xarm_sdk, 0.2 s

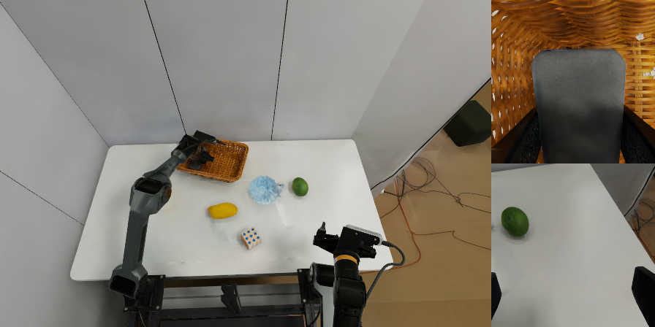R 111 -344 251, 80 -28 -53, -29 -95 6, 100. L 536 145 48, 36 6 -93, -30 -94 -18, 55. Camera -132 -49 1020, 54 -2 -84, -4 -100 -1
right.set_servo_cartesian([110.8, -344.3, 251.3, 173.2, -58.1, -11.3])
right.set_gripper_position(850)
left.set_servo_cartesian([535.6, 144.9, 48.3, -169.2, -18.7, -21.1])
left.set_gripper_position(465)

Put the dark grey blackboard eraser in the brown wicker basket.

left.set_gripper_position(167)
